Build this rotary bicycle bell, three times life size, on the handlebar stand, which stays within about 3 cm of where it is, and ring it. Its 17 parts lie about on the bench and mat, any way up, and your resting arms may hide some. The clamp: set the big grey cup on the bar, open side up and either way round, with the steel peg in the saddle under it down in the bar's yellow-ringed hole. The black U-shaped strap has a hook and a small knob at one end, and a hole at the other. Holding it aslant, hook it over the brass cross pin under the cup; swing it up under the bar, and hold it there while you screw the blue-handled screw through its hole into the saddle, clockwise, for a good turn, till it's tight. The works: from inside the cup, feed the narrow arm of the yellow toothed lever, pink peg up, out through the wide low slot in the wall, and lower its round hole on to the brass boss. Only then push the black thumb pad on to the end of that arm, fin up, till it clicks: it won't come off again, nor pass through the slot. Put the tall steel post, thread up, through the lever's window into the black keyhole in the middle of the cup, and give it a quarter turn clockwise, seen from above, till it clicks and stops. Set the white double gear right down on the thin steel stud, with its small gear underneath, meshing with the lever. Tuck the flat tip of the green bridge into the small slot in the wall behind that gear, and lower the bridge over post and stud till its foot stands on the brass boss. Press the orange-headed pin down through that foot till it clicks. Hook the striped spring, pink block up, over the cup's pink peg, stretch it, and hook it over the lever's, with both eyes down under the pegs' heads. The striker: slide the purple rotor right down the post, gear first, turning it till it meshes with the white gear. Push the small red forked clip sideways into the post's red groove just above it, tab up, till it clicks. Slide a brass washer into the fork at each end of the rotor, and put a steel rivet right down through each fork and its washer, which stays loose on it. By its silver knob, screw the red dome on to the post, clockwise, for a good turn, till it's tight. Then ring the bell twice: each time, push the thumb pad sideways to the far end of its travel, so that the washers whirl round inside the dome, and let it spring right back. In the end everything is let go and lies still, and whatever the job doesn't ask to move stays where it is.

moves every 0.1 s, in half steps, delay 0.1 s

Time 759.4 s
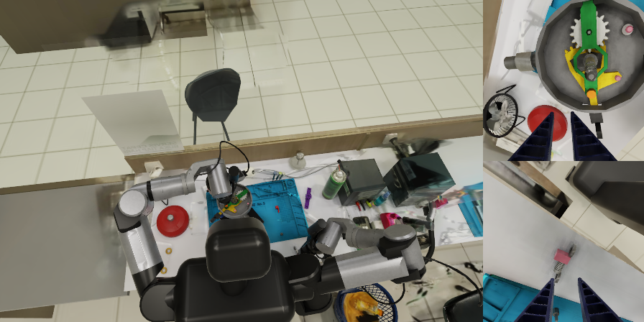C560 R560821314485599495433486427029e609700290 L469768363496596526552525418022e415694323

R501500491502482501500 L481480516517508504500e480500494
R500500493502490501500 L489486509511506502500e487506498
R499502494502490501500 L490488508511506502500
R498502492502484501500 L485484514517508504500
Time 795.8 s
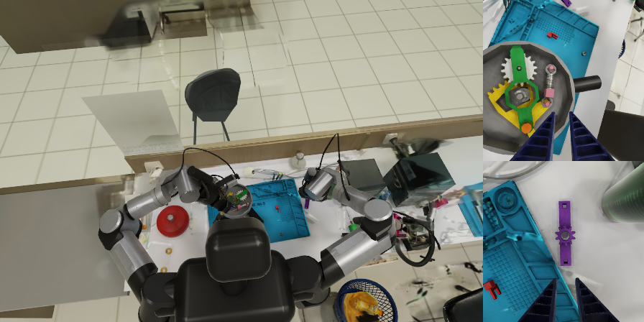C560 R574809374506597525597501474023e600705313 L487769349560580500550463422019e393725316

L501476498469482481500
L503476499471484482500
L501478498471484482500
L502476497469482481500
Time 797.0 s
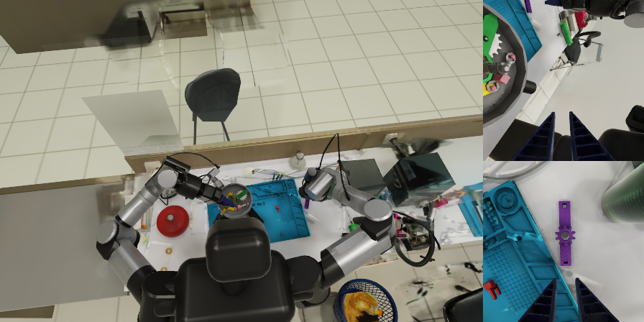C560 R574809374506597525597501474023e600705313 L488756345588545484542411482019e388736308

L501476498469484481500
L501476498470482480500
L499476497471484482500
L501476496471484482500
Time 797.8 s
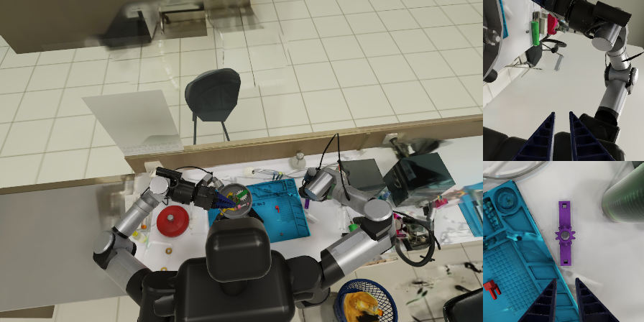C560 R574809374506597525597501474023e600705313 L488750343596524487526405516019e384742302

L502496501
L502496501
L502496501
L502496501
L502496501
L502496501
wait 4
R500512500500500500515
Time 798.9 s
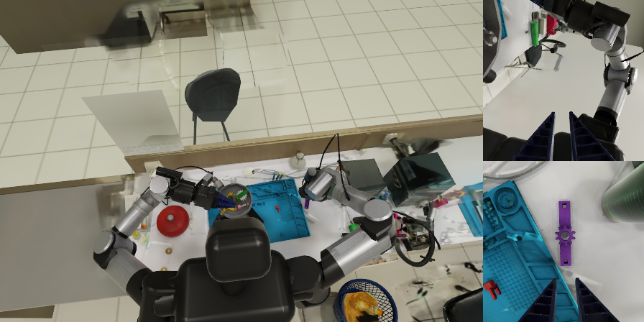C560 R574809374506597525597501474023e600706313 L488750344596524487526405516019e384742302

R502524501500500500515
R504532498498500499509
R504530501
R503520499
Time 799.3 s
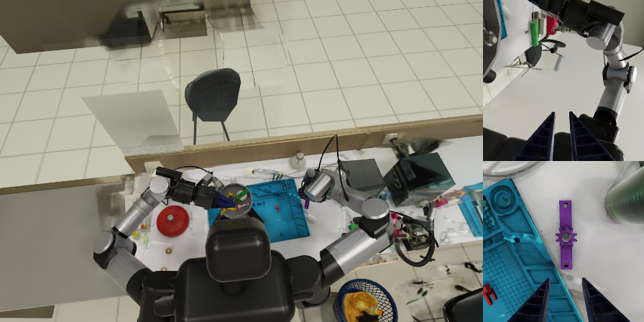C560 R574814374506597525597501475038e599707314 L488750344596524487526405516019e384742302

R503522499
R503528499
R504532498
R506528499
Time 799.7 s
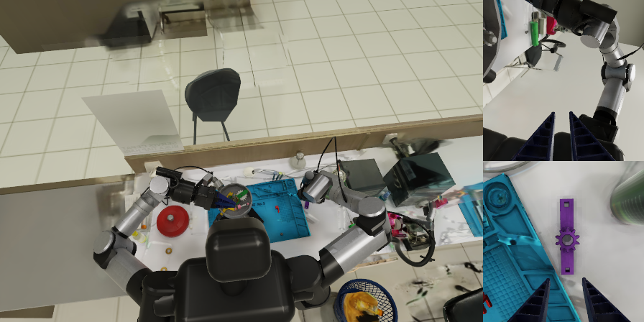C560 R574819375506597525597501475038e598710316 L488750344596524487526405516019e384742302

R503520499
R503520499
R504520501
R506522499
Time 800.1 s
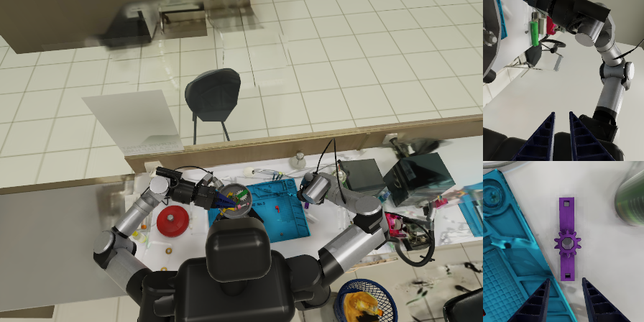C560 R574823375506597525597501475038e597712318 L488750344596524487526405516019e384742302

R504520501
R503518499
R503516499
R503514499
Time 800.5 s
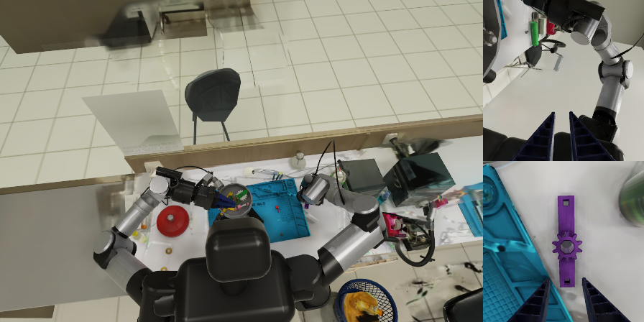C560 R574826376506597525597500475038e597714319 L488750344596524487526405516019e384742302

R503512499
R503512499
R503512499
R504510498
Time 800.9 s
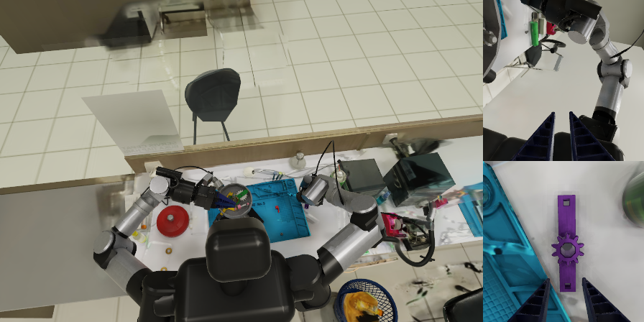C560 R574828376506597525597500475038e596715319 L488750344596524487526405516019e384742302

R503508499
R503510499
R503510499
R504510498
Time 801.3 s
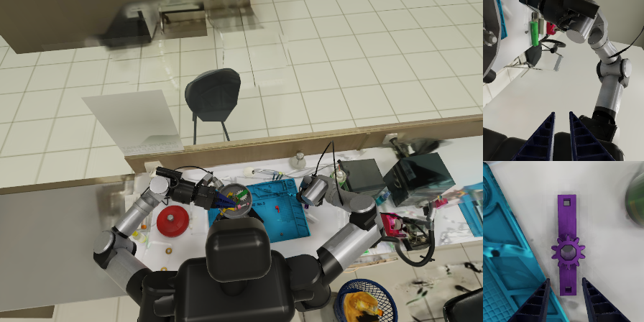C560 R575830376506597525597500475038e596716320 L488750344596524487526405516019e384742302

R503508499
R503510499
R503510499e502514497
R503510499e502514497
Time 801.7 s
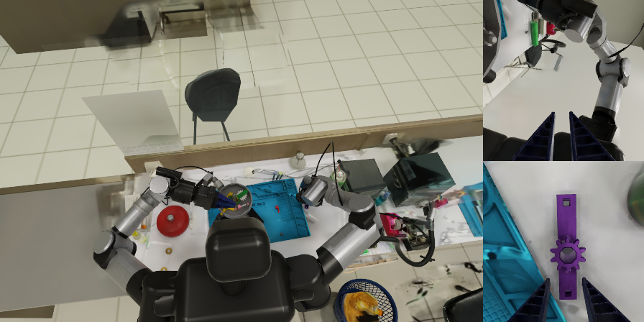C560 R575831376506597525597500475038e595717320 L488750344596524487526405516019e384742302

R502508501
R502506501
hold
hold
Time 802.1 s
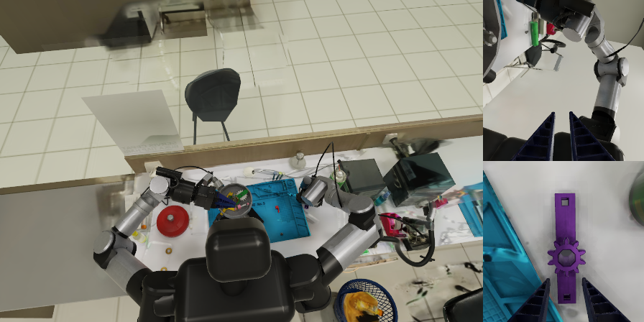C560 R575832376506597525597500475038e595719320 L488750344596524487526405516019e384742302

hold
hold
R500500500500500500462
R500500500500500500462
R500500500500500500476
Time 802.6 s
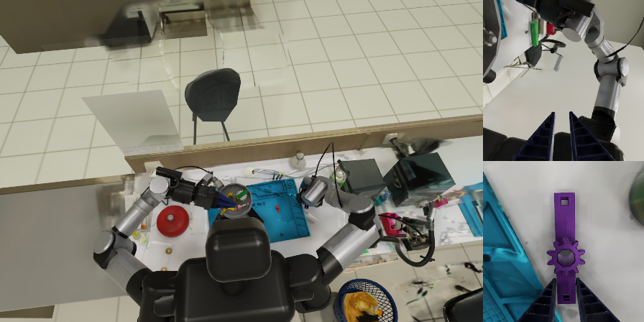C560 R575832376506597525597500475020e596718320 L488750344596524487526405516019e384742302

R500500500500500500481
R500500500500500500481
R500500500500500500481
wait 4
R498480499501500503490e507488493
R493446495e517468478
R492434497503500502490e520462475
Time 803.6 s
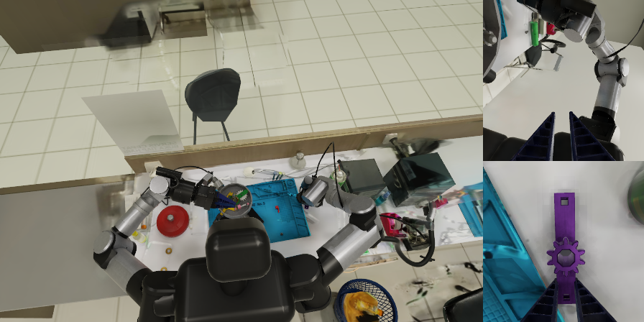C560 R575826375505597525597501475020e597716318 L488750344596524487526405516019e384742302

R488462499e510478485
R495490497
hold
hold
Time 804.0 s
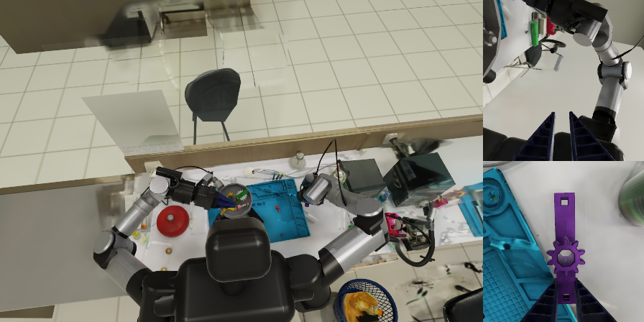C560 R574823375504596526597502475020e599713316 L488750344596524487526405516019e384742302

hold
R495496497504500505490e507496490
R482490483511500512490e520486470
R462482464517500521490e532476449
R436472444519500530490e536468437
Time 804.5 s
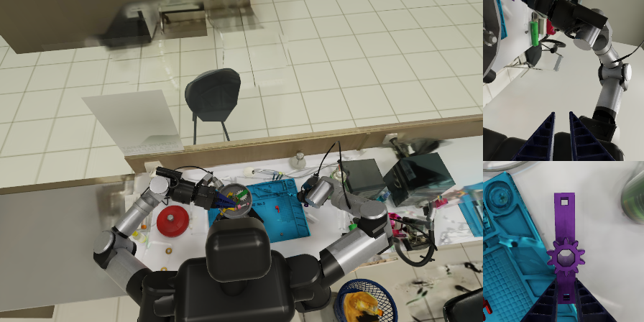C560 R568820372494593536596516475020e603710310 L488750344596524487526405516019e384742302

R428466436513498531490e529468440
R441474448507496522490e518478459
R474488475503498509490e507492483
R493498493
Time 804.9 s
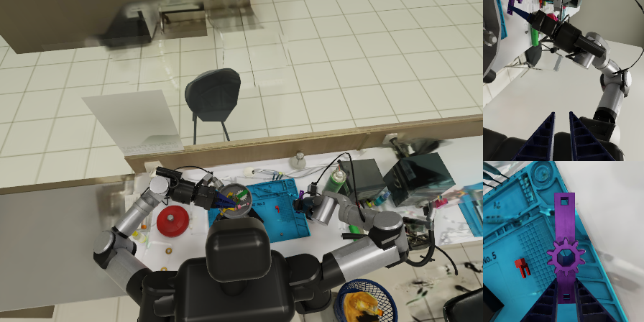C560 R560815364482590540593529477020e606706303 L488750344596524487526405516019e384742302

hold
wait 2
R498498503e500500500
R489492512505502506490e501500498
R481482524511502512490e502498494
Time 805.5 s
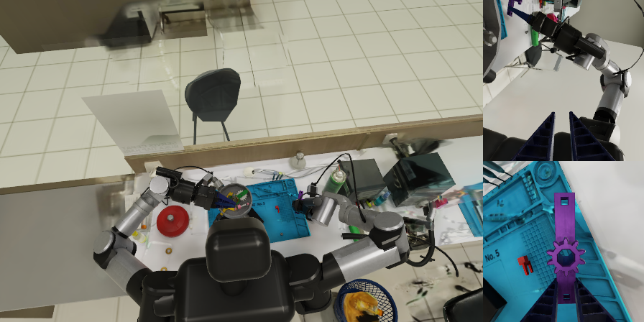C560 R558814366480588543592532478020e607706301 L488750344596524487526405516019e384742302

R474474528515504517490e504496491
R465462537517504524490e503496488
R455452534519502530490e505496486
R450442534519500532490e506494485
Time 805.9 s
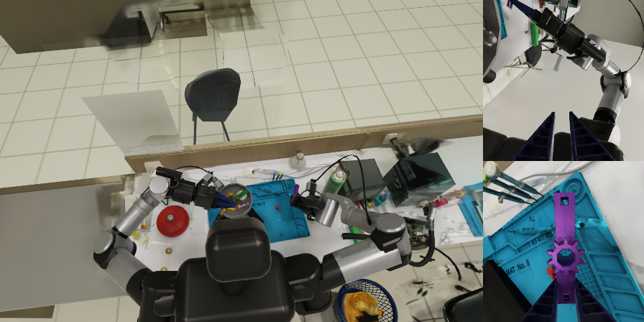C560 R551807372467578553585549480020e607705299 L488750344596524487526405516019e384742302

R444434522518496537490e505492482
R439426511517494538490e505490482
R438424494512490540490e505490482
R434422476508484542490e502488482
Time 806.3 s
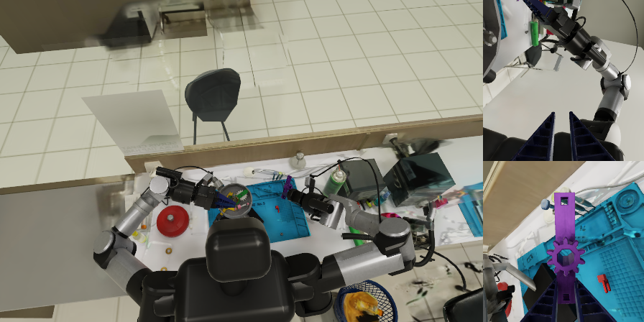C560 R536789374442556559565575493020e608703295 L488750344596524487526405516019e384742302

R437424457503478538490e502488482
R441428441498474535490e504488481
R448436428493472532490e502488482
R456444416488472528490e501488484
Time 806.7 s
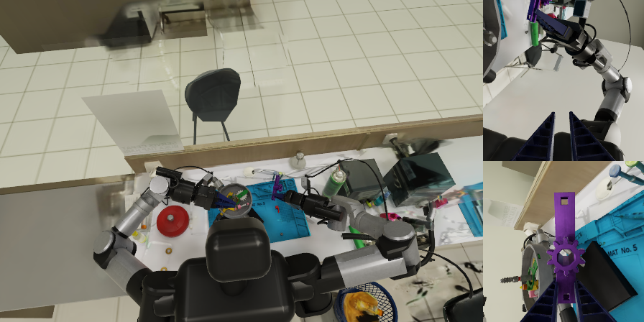C560 R524775361419540543545590500020e609700292 L488750344596524487526405516019e384742302

R466450409486470524490e500486486
R474458407484470520490e499488487
R485468412483472515490e500488490
R491476421483476510490e498488492
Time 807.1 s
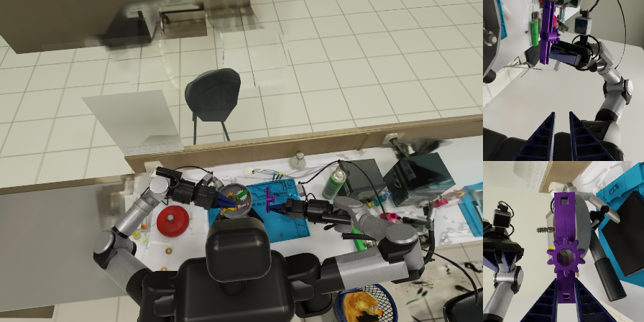C560 R519767343408532523533594498020e609698290 L488750344596524487526405516019e384742302

R496480434485480507490e499490494
R498486450488486504490e498492496
R500492471493492503490e498494499
R501496488e500498500
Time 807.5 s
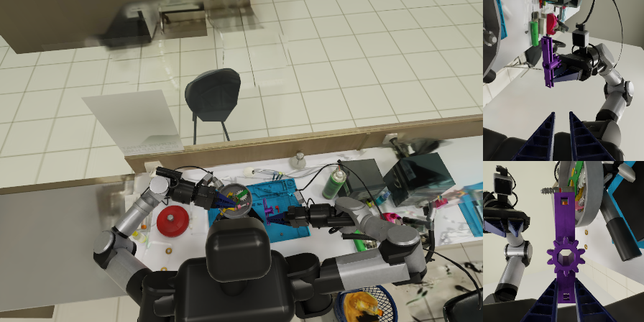C560 R519764333405530510530595493020e609697289 L488750344596524487526405516019e384742302

hold
hold
hold
hold
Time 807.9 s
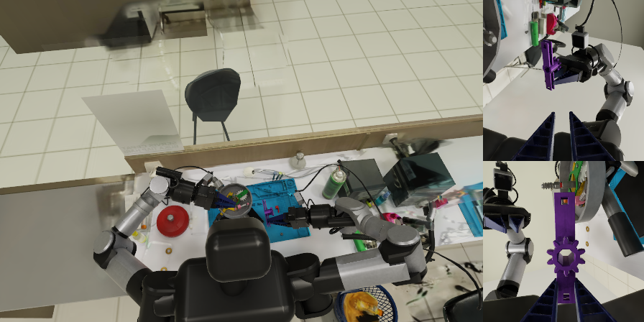C560 R519764333405530509529595493020e609699291 L488750344596524487526405516019e384742302

R487496498498498506490e502510508
R456482497496496524490e504540529
R423462496493496546490e503574548
R411450499488500560490e498600557
R421444506487504561490e492610550
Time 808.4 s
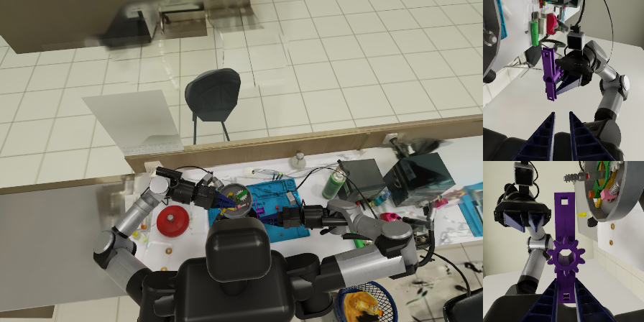C560 R505757333400502507501599489020e609709296 L488750344596524487526405516019e384742302

R440452513488506553490e487596537
R467470513491506535490e488564521
R488490507495504514490e495526507
hold
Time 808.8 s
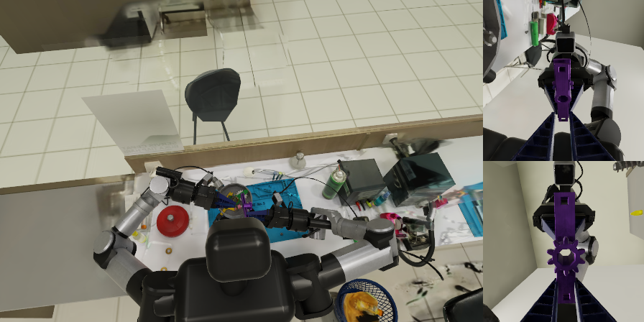C560 R498750335404476512475595484020e607723302 L488750344596524487526405516019e384742302

hold
hold
hold
L510502500500500500522
L523506499500500500522
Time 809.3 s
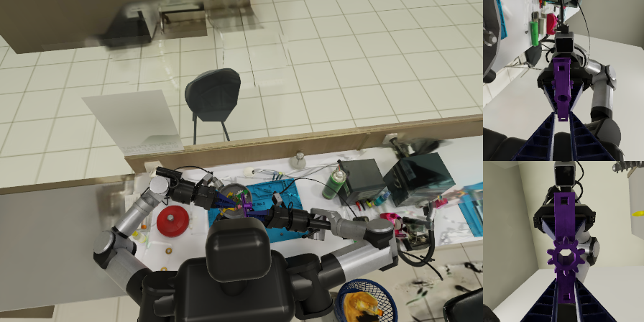C560 R498750335404476512475595484020e607724302 L490750344596524488525405516033e385742303

L528510498500500500513
L524508497
L518506498
L511504498
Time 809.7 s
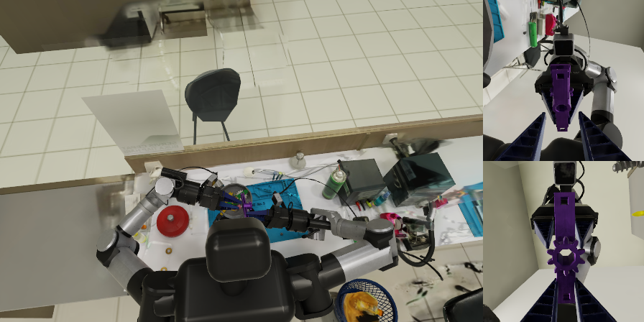C560 R498750335404476512475595484020e607724302 L494751343596523488525405516040e387743304

L508504498
L511504498
L512504496
L512506496
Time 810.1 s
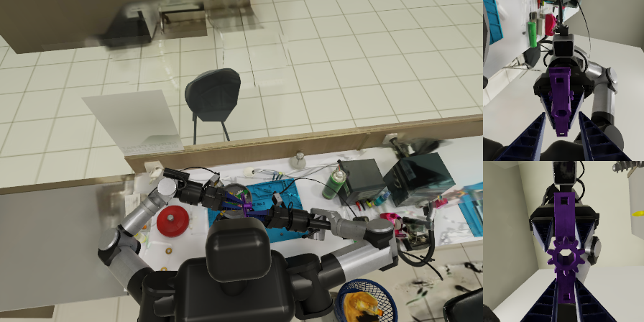C560 R498750335404476512475595484020e607724302 L496751343596523488525405516040e387744304

L513506499
L508504498
hold
hold
